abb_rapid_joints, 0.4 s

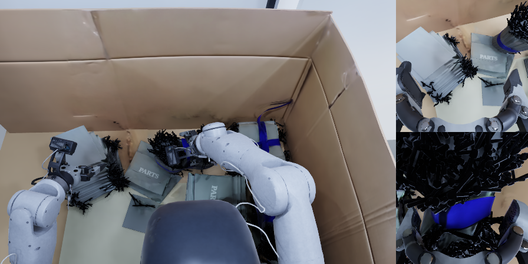R joints -148 97 111 -66 -5 -25 -2, 559 20 187, 29 40 -87, 90 21 39, 121. L joints 80 -52 -111 -124 38 -5 -75, 459 350 336, 78 -20 -59, -25 -97 0, 121. Camera 78 -6 1226, 47 -1 -88, -3 -100 0
T_ROB_R: MoveAbsJ [-148.3,97.4,111.4,-65.6,-4.6,-25.5,-2.3], vmax, fine, tool0;
T_ROB_R: g_MoveTo 120.6;
T_ROB_L: MoveAbsJ [79.8,-52.3,-110.5,-124.4,37.6,-4.7,-75.3], vmax, fine, tool0;
T_ROB_L: g_MoveTo 120.6;

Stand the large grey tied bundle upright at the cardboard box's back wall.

T_ROB_R: MoveAbsJ [-150.6,96.8,112.2,-64.7,-5.6,-24.5,-1.7], vmax, fine, tool0;
